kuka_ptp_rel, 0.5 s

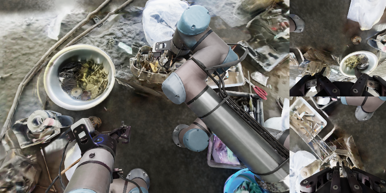R joints -53 -74 -107 -88 87 -8, 378 -353 300, 3 -6 -100, -16 99 -6, 9. L joints 72 -127 112 -101 -81 -14, 335 37 409, 38 -27 -89, 60 80 1, 87. Camera 277 -51 899, 10 -16 -98, -67 -74 5

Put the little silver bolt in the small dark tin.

R: PTP_REL {A1 3.43, A2 1.14, A3 2.61, A4 -3.99, A5 -0.05, A6 3.54}
R: GRIP(0.0)
L: PTP_REL {A1 0.62, A2 0.15, A3 -0.58, A4 0.36, A5 -0.28, A6 0.56}
L: GRIP(87.4)
